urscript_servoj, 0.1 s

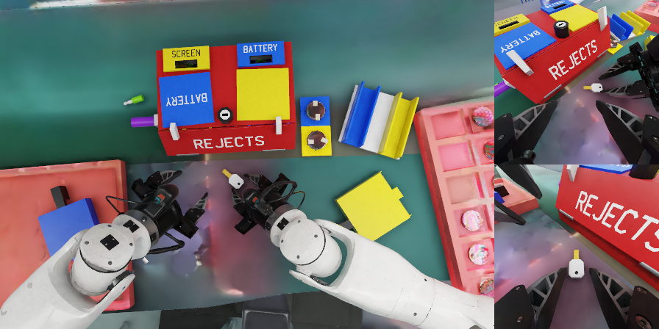R joints -70 -53 22 -111 43 35 -20, 331 54 22, 47 55 -69, 76 -65 0, 39. L joints 107 -26 -74 -131 -52 45 6, 327 158 91, 47 -40 -79, -64 -77 0, 67. Camera 301 -1 868, 9 5 -99, 0 -100 -5
servoj([-1.2268, -0.9305, 0.3825, -1.9369, 0.7562, 0.6139, -0.3564]) # right
rq_move(136) # right
servoj([1.8669, -0.4532, -1.2922, -2.2894, -0.9063, 0.7780, 0.1040]) # left
rq_move(48) # left

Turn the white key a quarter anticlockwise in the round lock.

servoj([-1.2182, -0.9527, 0.3758, -1.9038, 0.7501, 0.6060, -0.3478]) # right
rq_move(45) # left
